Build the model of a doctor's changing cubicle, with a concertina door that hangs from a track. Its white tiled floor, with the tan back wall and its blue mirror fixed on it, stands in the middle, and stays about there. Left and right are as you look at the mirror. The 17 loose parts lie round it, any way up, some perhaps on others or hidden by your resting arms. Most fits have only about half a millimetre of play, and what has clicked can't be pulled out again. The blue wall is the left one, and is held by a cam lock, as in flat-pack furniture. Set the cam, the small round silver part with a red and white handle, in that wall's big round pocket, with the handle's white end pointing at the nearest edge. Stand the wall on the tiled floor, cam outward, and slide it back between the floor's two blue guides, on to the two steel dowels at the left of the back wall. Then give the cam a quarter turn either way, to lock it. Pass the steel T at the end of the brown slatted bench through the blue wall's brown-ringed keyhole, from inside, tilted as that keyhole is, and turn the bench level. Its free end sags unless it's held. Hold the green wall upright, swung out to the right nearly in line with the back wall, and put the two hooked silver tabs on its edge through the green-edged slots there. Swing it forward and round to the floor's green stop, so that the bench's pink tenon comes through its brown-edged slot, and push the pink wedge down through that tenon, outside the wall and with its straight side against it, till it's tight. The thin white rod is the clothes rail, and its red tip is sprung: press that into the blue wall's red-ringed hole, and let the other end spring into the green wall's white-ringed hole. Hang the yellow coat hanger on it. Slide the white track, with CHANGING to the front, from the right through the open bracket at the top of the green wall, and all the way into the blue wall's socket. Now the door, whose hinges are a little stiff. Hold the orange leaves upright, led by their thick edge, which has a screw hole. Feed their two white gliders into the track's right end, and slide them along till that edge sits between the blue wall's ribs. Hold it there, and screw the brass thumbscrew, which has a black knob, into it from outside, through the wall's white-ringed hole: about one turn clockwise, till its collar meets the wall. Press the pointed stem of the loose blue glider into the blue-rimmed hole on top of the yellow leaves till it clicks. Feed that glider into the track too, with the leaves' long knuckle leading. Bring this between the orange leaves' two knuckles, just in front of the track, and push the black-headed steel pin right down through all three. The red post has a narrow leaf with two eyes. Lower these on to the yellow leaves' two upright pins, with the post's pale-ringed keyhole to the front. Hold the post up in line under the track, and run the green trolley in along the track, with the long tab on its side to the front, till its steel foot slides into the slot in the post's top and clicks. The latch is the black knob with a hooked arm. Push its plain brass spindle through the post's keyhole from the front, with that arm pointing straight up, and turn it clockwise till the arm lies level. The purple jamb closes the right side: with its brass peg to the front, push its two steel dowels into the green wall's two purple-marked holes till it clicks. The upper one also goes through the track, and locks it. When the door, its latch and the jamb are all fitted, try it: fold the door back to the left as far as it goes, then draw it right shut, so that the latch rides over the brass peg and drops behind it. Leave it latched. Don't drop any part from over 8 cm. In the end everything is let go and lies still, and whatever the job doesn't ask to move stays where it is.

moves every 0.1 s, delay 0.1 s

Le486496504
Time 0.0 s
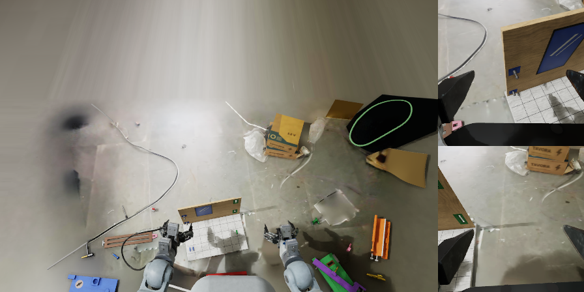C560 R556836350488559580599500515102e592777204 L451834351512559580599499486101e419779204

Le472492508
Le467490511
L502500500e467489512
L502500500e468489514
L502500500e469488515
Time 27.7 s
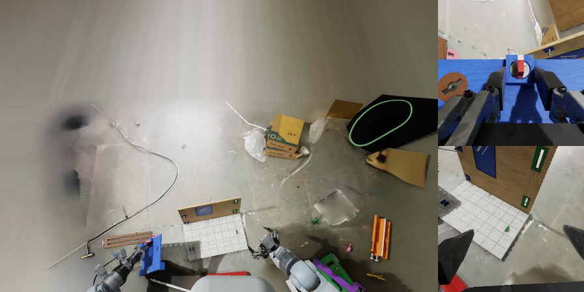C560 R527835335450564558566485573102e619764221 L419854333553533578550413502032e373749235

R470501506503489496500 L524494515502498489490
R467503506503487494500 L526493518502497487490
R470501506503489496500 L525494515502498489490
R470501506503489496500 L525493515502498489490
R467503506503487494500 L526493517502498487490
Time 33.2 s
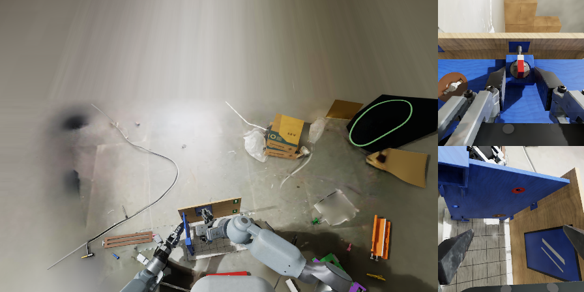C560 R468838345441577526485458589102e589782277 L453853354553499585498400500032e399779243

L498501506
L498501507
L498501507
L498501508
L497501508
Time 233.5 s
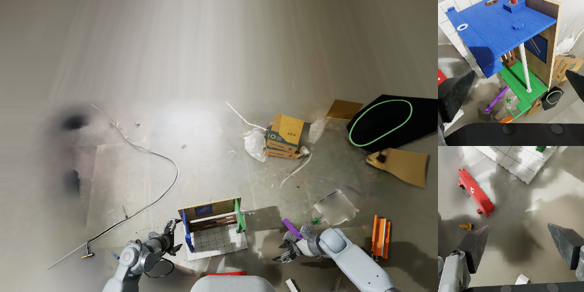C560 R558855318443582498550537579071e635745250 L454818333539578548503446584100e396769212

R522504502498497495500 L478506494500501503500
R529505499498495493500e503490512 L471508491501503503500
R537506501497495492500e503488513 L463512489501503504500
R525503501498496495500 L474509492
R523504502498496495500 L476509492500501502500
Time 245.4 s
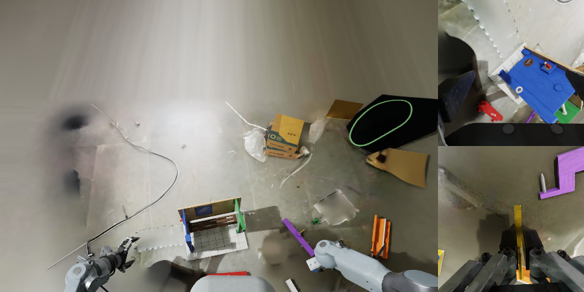C560 R619872314535593509461506592007e636733266 L409830320535581547525443579100e381737199

R472496504500493502494
R474496504500492501494
R469494506500490501494
R460493507500488502494
R474495505501492501494
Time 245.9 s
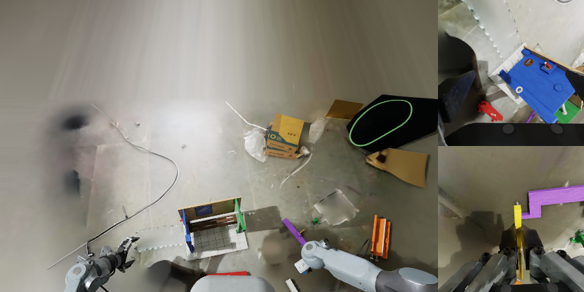C560 R604869317531594515446505584007e635736268 L409830320535581547525443579100e381737199

R474495504501492501494
R469494504501490500494
R461493507501488501494e493512506
R474495504500492501494e496509501
R475495503500493501494
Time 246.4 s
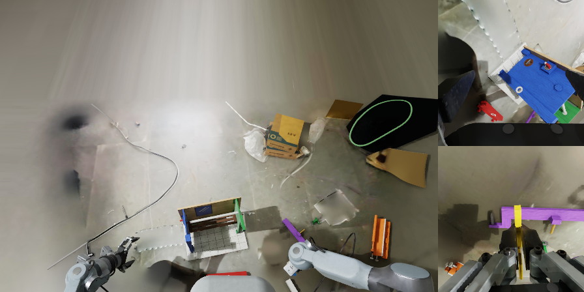C560 R590867320527594520434503575007e632740272 L409830320535581547525443579100e381737199

R469494505501490501494
R460493506501488502494
R474495503500492501494
R475494504501492500494
R470493505501490500494
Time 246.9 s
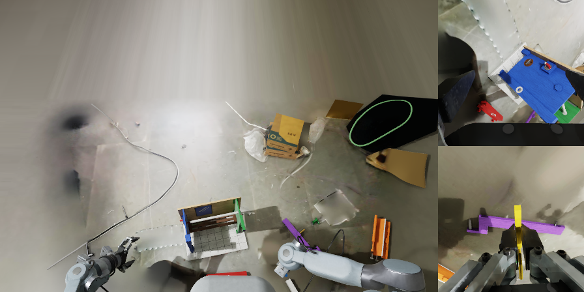C560 R577864323524594526423502564007e629743276 L409830320535581547525443579100e381737199

R460493505501488501494e489513509
R475495504501492500494e493510504
R474495502501493501494
R469493503501490500494
R461492504501488501494
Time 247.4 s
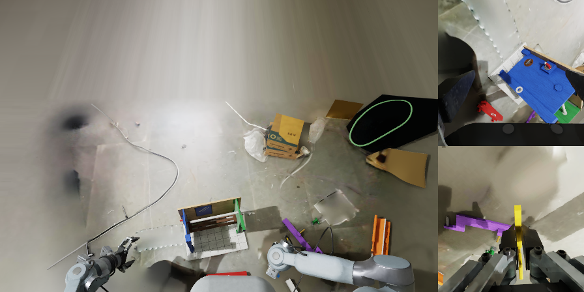C560 R561861326518593531414500550007e624747280 L409830320535581547525443579100e381737199

R474495503501492501494
R476495503502493500494
R470493504502490499494
R461492504502488500494
R476494504501492500494
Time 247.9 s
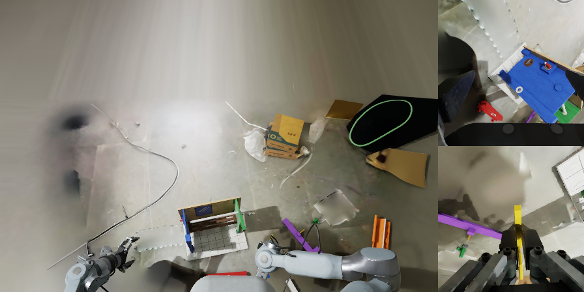C560 R546858328512592536406499535007e618751288 L409830320535581547525443579100e381737199

R476494503501492500494
R471493505502490500494e484499520
R462492505502488500494e479499524
R477494504501492500494
R477494505502493500494
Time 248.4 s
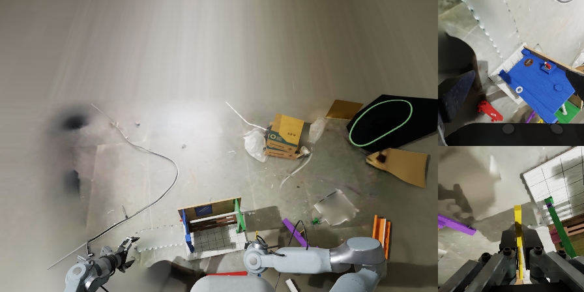C560 R532855330506592539402498521007e610752296 L409830320535581547525443579100e381737199

R472493506503491499494
R464491507503489500494
R466492508502489499494e477494523
R467491510503489499494e475492524
R479493509503493499494
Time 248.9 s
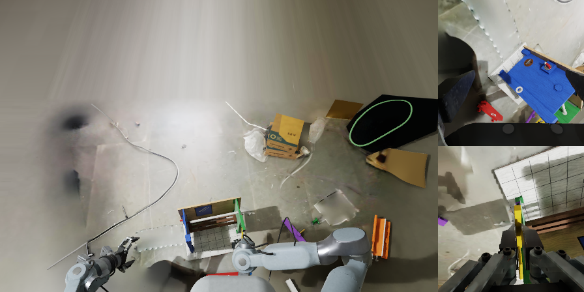C560 R515851334499590544400498503007e601752304 L409830320535581547525443579100e381737199

R480494508502493499494
R475494509503491499494
R474492510503492500494
R480494509502493500494e484490515
R484495509502494499494e485488515
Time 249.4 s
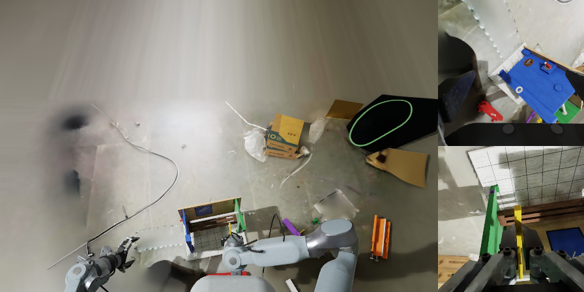C560 R504848337494589546400498490007e593751310 L409830320535581547525443579100e381737199

R487495509502495499494
R490497506501497499494
R492497505501497500494
R493497504501497500494
R494497504e492491508
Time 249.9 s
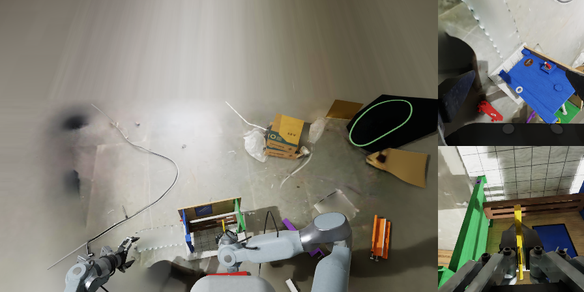C560 R499846340492588547401499484007e589748314 L409830320535581547525443579100e381737199

R493498504502498499494e490491509
R493497505502497499494
R496499504
R498499503
hold
